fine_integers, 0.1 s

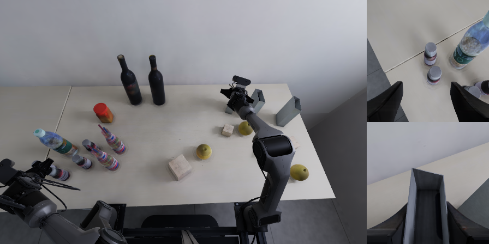R 562 -294 150, 70 -31 -64, -40 -92 0, 39. L 124 515 237, 34 55 -76, 85 -52 0, 64. Camera -3 9 861, 48 -3 -88, -1 -100 2
56238,-29449,15009,26403,-5545,12374,3855,12438,51466,23674,-23278,-13054,-8566,6438

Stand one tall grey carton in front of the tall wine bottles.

56155,-29253,15885,26406,-5514,12395,3354,12467,51459,23665,-23289,-13033,-8572,6522
